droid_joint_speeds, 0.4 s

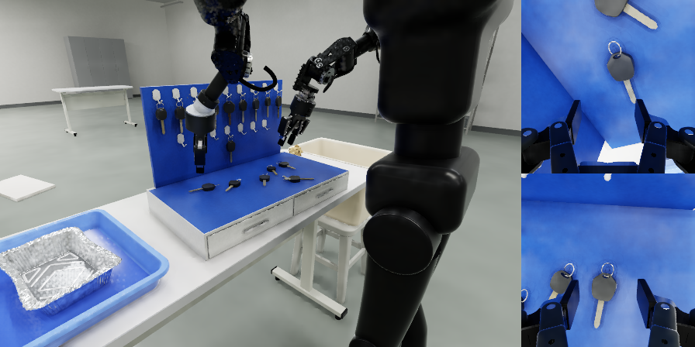R joints 67 -32 -4 84 -50 16 -35, 414 -134 151, 35 16 -92, 5 -99 -15, 55. L joints -60 23 -6 -73 22 15 43, 448 201 148, 27 -10 -96, -76 59 -28, 56. Camera -186 624 410, 64 -67 -36, -72 -69 0

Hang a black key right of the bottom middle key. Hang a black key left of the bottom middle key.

[0.11, 0.17, -0.15, -0.16, 0.25, 0.00, -0.05, 0.36, -0.10, -0.17, 0.08, 0.24, -0.27, 0.06, 0.04, 0.36]
